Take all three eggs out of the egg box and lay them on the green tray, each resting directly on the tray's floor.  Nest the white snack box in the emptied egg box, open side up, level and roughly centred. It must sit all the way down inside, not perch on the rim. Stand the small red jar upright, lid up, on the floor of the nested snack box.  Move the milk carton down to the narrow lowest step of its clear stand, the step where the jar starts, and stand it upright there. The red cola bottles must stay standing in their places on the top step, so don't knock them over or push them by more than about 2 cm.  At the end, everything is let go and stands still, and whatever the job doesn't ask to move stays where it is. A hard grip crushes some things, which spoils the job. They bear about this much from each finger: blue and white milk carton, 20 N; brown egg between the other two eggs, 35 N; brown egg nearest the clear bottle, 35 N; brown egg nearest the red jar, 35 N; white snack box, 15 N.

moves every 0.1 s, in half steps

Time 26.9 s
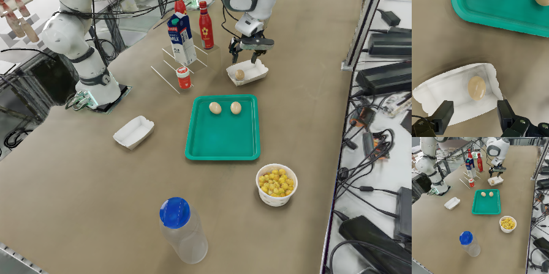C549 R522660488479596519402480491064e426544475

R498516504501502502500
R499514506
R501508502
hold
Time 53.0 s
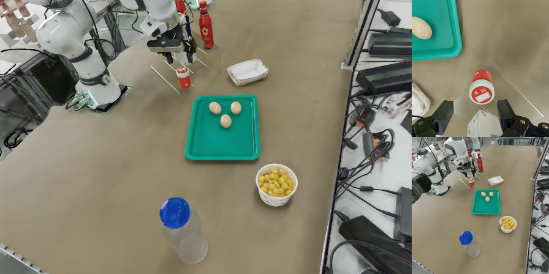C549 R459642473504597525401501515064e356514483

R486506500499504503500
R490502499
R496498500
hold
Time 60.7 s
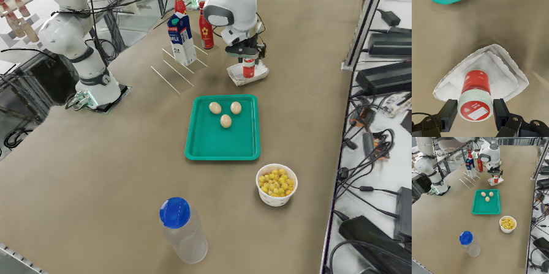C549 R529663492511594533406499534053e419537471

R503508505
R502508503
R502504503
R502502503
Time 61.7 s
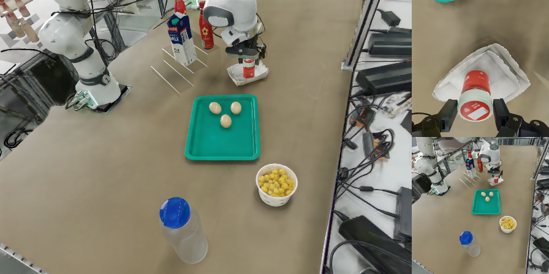C549 R529664493512593534406500534053e419537471

R501500502502500499512
R500498500500500500511
R500492496500500500505
R497466492
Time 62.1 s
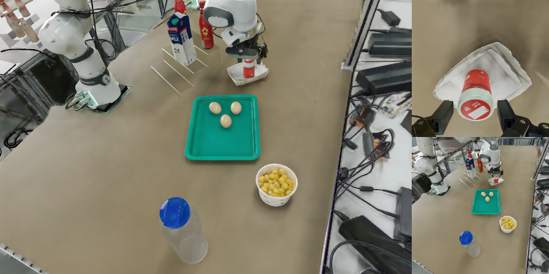C549 R530663493512593534406500534064e419537471

R493442488
R483430484497486502500
R476436480495472503500
R472450475495466503500
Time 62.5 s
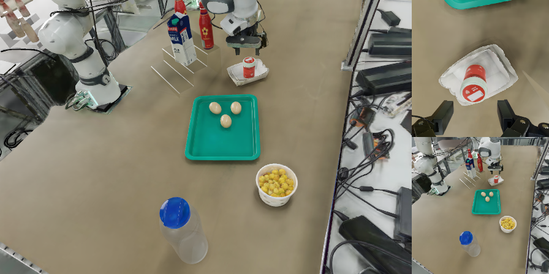C549 R527651490508594533402501520064e414532471

R470450471495464503500
R464450473494462501481
R465450477494462501481
R463454474494464501483
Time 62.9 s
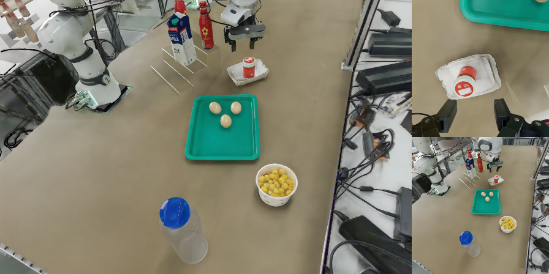C549 R520641485498595530400501492052e410529470

R463454471494464501491
R463452474496464500500
R461452475496462500500
R461454475494462499500
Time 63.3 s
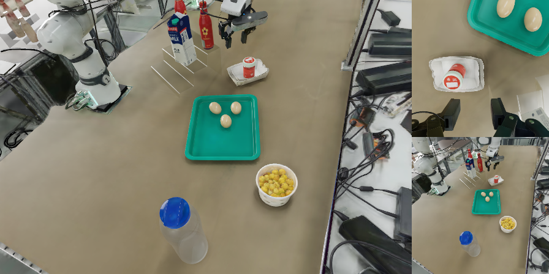C549 R513632480491596525406501465046e405526470

R459454476494464499500
R457454480494464499500
R454454479494464499500
R456456483493464497500
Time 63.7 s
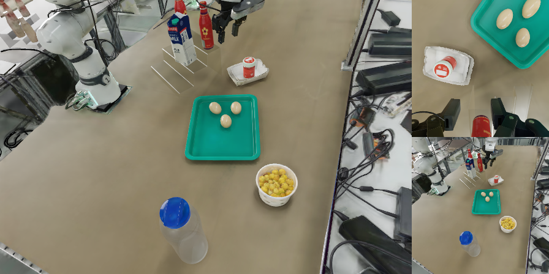C549 R506623476487597518420501440046e398522472

R453456485493464497500
R450458488496464498500
R449458489496464498500
R450458491495464496500
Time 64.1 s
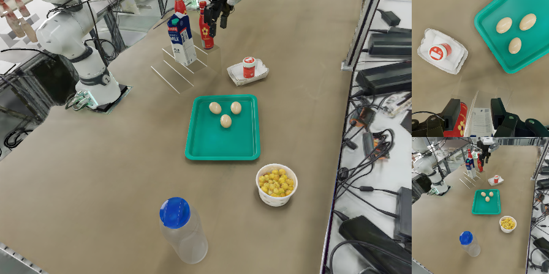C549 R497614474486598512439501420046e389518474

R448460497495462496500
R447462502498464497500
R447464502498464497500
R448466507497464495500
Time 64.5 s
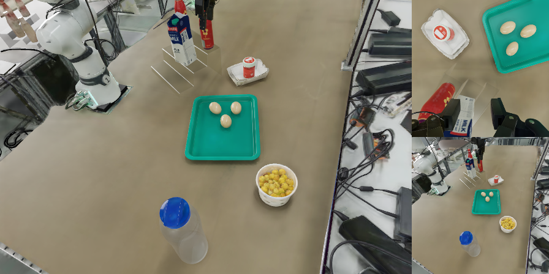C549 R487606475487599506464501407046e378515479

R445466510497464495500
R444470516497464495500
R446474519497464495500
R449480527500464496500
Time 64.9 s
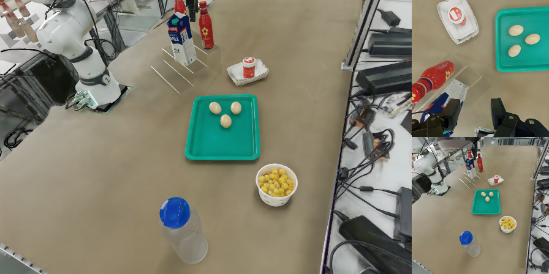C549 R477600480490600501492500400046e364513483

R449482532500464496500
R451488535501464494500
R453492538501464494500
R458498543501464494500
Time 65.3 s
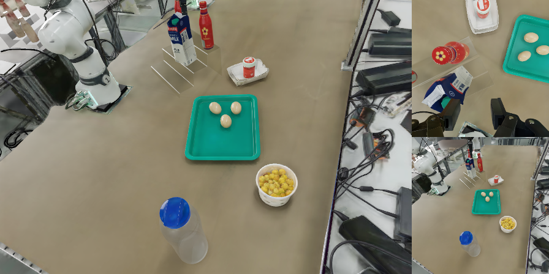C549 R468598488494600499520500402046e352514486

R463500542501466494500
R476500526501480497500
R478502521501484497500
R480502522501480497500
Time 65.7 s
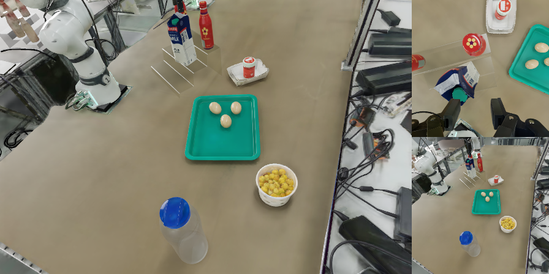C549 R463598494497600499537500407046e346515486

R476502529502480496500
R481498519501486497500
R487504510502490499500
R491506508502490499500
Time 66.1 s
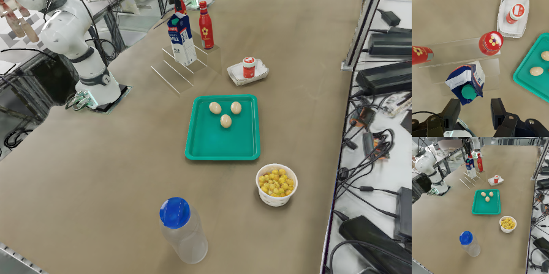C549 R460599499498600499547500412046e342516486

R489506512502492499500
R487504510501492497500
R489504509502492499500
R488506507502492499500
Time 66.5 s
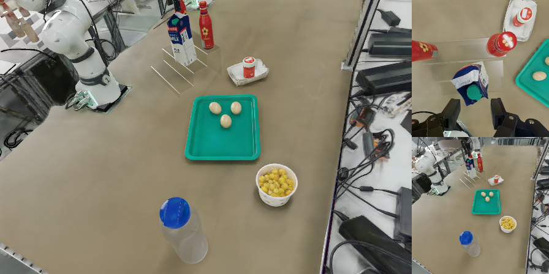C549 R458600501499600500553500415046e340517486

R490504506
R492500503
R496498500
hold
